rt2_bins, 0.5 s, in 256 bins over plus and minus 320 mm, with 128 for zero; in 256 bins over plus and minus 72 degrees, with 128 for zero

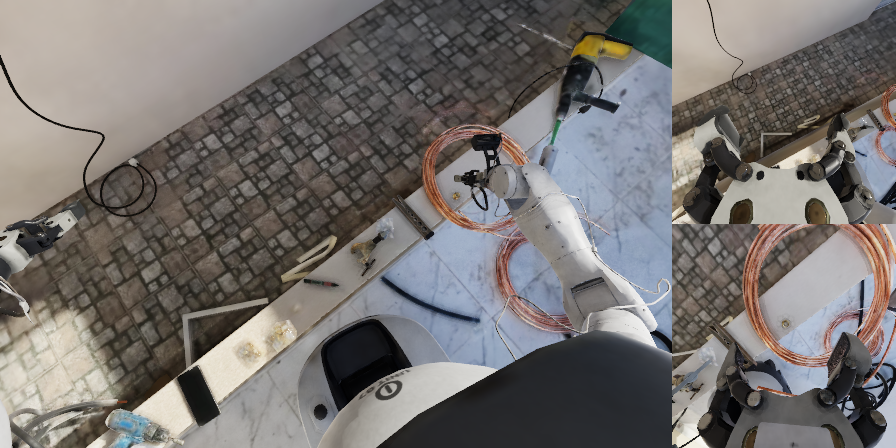R 417 -548 170, 43 -18 -88, -39 -92 0, 119. L 562 351 637, 78 -21 -59, -26 -97 1, 120. Camera 229 21 1099, 25 -13 -96, -45 -90 0

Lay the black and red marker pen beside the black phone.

0 128 128 128 128 128 128 0 132 126 120 131 129 126 0
